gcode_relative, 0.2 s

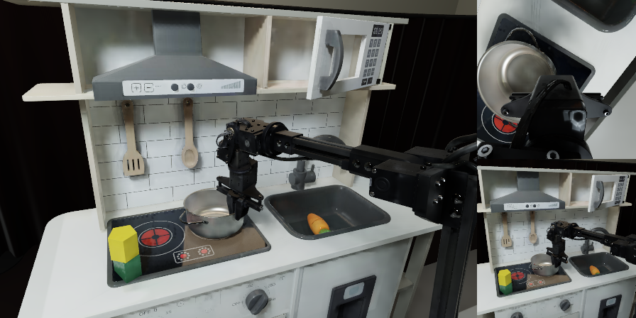R 332 80 60, 12 -8 -99, -89 -46 -7, 6. Camera -104 287 356, 84 -39 -37, -41 -91 3

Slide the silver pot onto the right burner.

G91 G1 X0.0 Y0.4 Z-7.1 A0.1 B-0.3 C0.1 S0.0
